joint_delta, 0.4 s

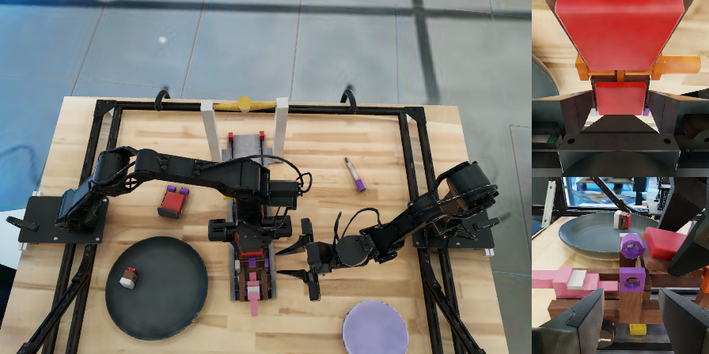R joints 23 104 27 63 18 2, -116 -54 100, -8 96 -26, 100 8 0, 37. L joints 6 127 110 -70 26 85, -80 17 107, -45 -4 -89, 7 -100 1, 59. Camera -307 -1 1037, 40 -1 -92, 1 -100 2

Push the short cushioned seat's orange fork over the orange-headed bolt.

R506483485499509505501 L485502509495456481458
